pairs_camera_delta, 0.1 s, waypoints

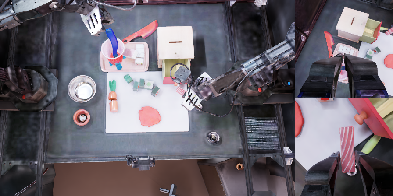R 161 -14 999, -28 6 96, 59 -78 22, 22. L -118 -255 806, 57 -3 82, 36 91 -22, 0. Camera 1070, 1 -24 -97

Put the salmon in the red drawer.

R: position x=-6 y=-16 z=-43 rotation rx=-7.2 ry=+4.4 rz=+13.3 grip=-11 | L: position x=+0 y=+0 z=+1 rotation rx=+0.0 ry=-0.1 rz=+0.0
